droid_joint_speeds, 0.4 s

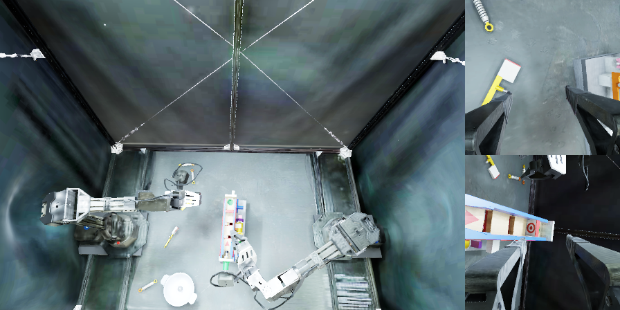R joints 31 14 -5 -66 86 15, -55 -6 288, 77 49 -41, 40 13 91, 40. L joints 11 -16 43 33 42 -94, 134 163 132, 43 -34 -84, -17 -94 29, 54. Camera -219 19 1244, 45 -2 -89, 1 -100 2

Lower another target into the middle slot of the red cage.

[0.00, 0.00, 0.00, 0.00, 0.00, 0.00, 0.37, 0.04, 0.07, 0.28, 0.39, -0.34, 0.26, 0.14]
